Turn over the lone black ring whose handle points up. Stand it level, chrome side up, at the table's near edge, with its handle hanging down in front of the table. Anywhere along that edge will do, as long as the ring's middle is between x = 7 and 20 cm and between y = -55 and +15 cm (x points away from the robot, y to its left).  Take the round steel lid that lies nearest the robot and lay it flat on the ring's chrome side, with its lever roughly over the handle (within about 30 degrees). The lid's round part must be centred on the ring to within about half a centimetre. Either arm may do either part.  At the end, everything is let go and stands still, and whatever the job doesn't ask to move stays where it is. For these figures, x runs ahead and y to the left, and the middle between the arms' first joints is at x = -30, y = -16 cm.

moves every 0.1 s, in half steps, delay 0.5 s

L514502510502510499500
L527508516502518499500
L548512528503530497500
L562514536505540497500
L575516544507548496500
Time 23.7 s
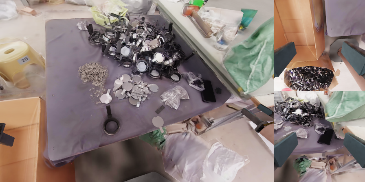C557 R626598301476537590597499526078e677570158 L421597262501600496597500525078e429576203

L582518550507552496500
L583518551507552496500
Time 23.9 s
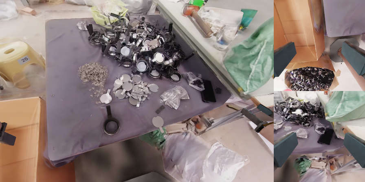C557 R626598301476537590597499526078e677570158 L423598263501600498598499521078e430576203

L583518551508554494500
L583518551508552494500
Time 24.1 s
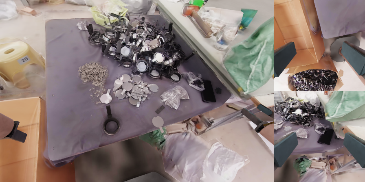C557 R626598301476537590597499526078e677570158 L429599267503600500600497508078e431576204

L583520551507552496500
L582520550509552496495
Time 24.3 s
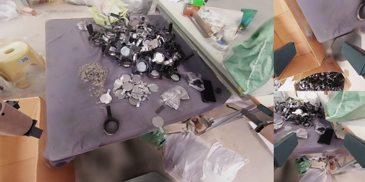C557 R626598301476537590597499526078e677570158 L437600272505600503599496489078e432575205

L582520550509552496495e496472536
L582520550507552496500e497466541
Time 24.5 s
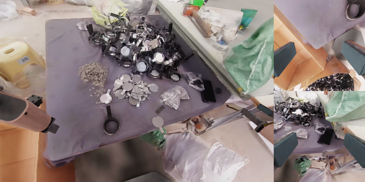C557 R626598301476537590597499526078e677570158 L446602278508600506595494469078e433574208

L580520549507552496500
L570518545507546498500
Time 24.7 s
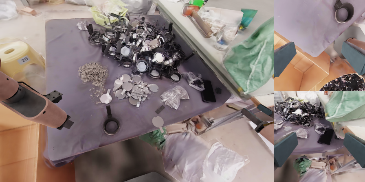C557 R626598301476537590597499526078e677570158 L458604286512599508584494446078e435572211

L564516539505540497500
L546514530502530499500e501466534
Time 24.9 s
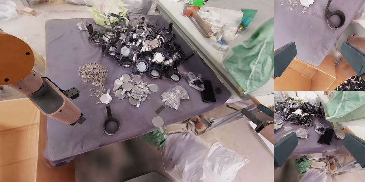C557 R626598301476537590597499526078e677570158 L468605292516598510571495430075e435570215

L531512521502520499500e494470527
L515510513502514501500
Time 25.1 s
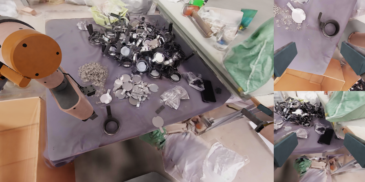C557 R626598301476537590597499526078e677570158 L474606296519598510560497420075e436567218

L507510504499508502500
L500508500
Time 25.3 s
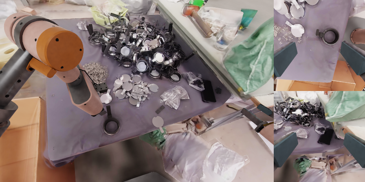C557 R626598301476537590597499526078e677570158 L482608301522597510545499411075e438564222

L495506496e489492503
L493506496e487494503
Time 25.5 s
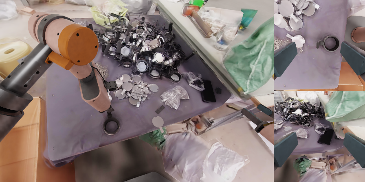C557 R626598301476537590597499526078e677570158 L488608305525596509535500407075e439561225

L493506496
L493506496
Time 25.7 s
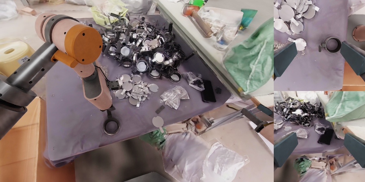C557 R626598301476537590597499526078e677570158 L490609306525596509531501405075e439559227

L493506496
L494504498
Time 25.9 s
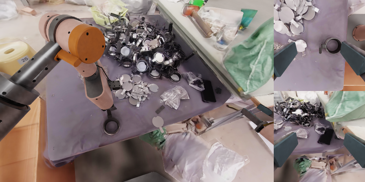C557 R626598301476537590597499526078e677570158 L491609306525596509530501405075e439559227

L496502499
hold
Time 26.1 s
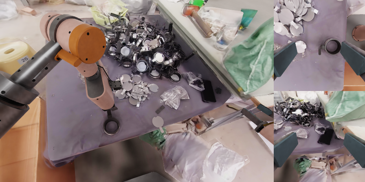C557 R626598301476537590597499526078e677570158 L491609306526596509530501405075e439558228

hold
hold
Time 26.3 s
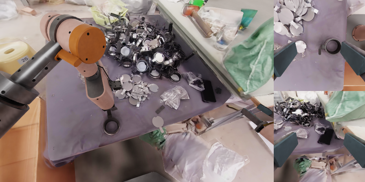C557 R626598301476537590597499526078e677570158 L491609306525596509530501405075e439558228

L493520496500500500484
L486538492498502499484
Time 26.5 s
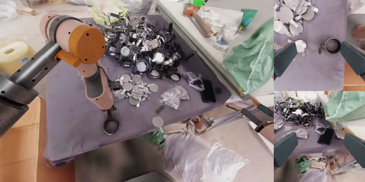C557 R626598301476537590597499526078e677570158 L490609306525596509530501405075e438558228

L482552489498502499480
L482558491500500500483
L490558493500500500482e485510485
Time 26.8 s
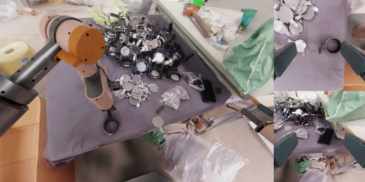C557 R626598301476537590597499526078e677570158 L490609306525596509530501405075e438558227

L497554497500500500485e490504493
L499538498500500500490
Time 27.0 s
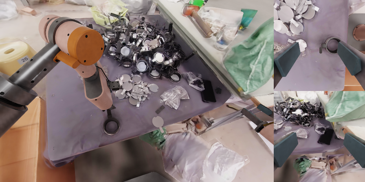C557 R626598301476537590597499526078e677570158 L489611306525596509530501405062e438559227

L499524498498500499494
L500512500
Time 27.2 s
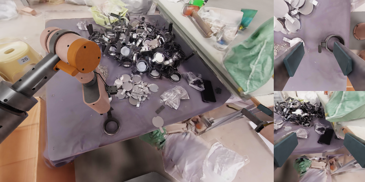C557 R626598301476537590597499526078e677570158 L487618305525596508529501404046e436561225

hold
hold
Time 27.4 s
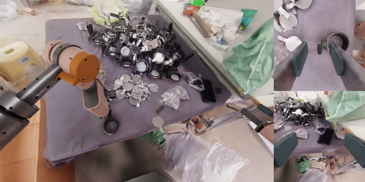C557 R626598301476537590597499526078e677570158 L487623305525596509529501404035e435562224

hold
hold
